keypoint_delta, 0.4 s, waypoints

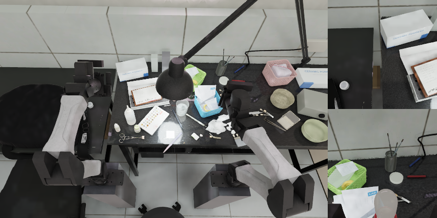R 296 742 509, 9 35 93, 99 1 -10, 36. L -274 718 519, 0 69 72, 100 1 -2, 74. Camera 929, 1 86 51, 100 -1 0

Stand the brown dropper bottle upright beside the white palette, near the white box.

R351503410575507490502505491 L500500500
